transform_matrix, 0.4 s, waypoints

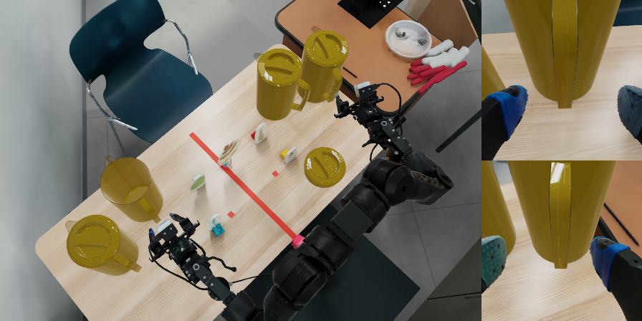R 275 -419 243, 86 -36 -36, -38 -92 1, 57. L 378 283 224, 92 -8 -39, -9 -100 -1, 63. Camera 24 312 1415, 26 -26 -93, -71 -71 0
right matrix: 0.338 -0.384 0.859 0.275 -0.135 -0.923 -0.359 -0.419 0.931 0.005 -0.364 0.243; gripper: 0.057
left matrix: 0.392 -0.089 0.916 0.378 -0.048 -0.996 -0.077 0.283 0.919 -0.014 -0.394 0.224; gripper: 0.063

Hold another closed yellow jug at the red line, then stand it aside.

right matrix: 0.292 -0.392 0.872 0.281 -0.124 -0.920 -0.372 -0.429 0.948 0.000 -0.317 0.254; gripper: 0.058
left gripper: 0.064
